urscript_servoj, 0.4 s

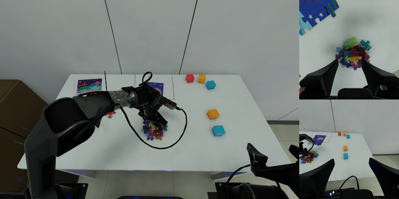R joints -4 -3 -28 -5 63 -2, 106 -334 251, 84 -15 -51, -10 -99 13, 100. L joints -45 124 -91 -1 59 -9, 293 -5 49, -3 -3 -100, -62 -79 4, 65. Camera 9 0 617, 60 1 -80, 0 -100 -1
servoj([-0.0731, -0.0453, -0.4852, -0.0933, 1.1042, -0.0419]) # right
rq_move(0) # right
servoj([-0.7929, 2.1629, -1.5824, -0.0123, 1.0379, -0.1511]) # left
rq_move(89) # left

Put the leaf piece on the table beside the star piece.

servoj([-0.8227, 2.1763, -1.6140, 0.0030, 1.0570, -0.1704]) # left
rq_move(87) # left
